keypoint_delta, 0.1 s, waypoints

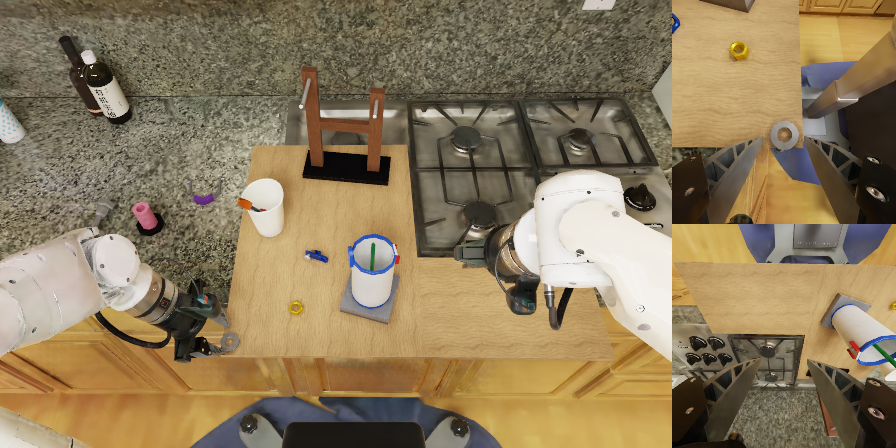R 221 633 374, 1 91 42, -100 1 1, 59. L -235 841 326, 42 90 -4, -1 -4 -100, 49. Camera 877, -2 82 57, 100 3 0

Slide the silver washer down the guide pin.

R500500500504500500495500500 L504507500501499494501500503
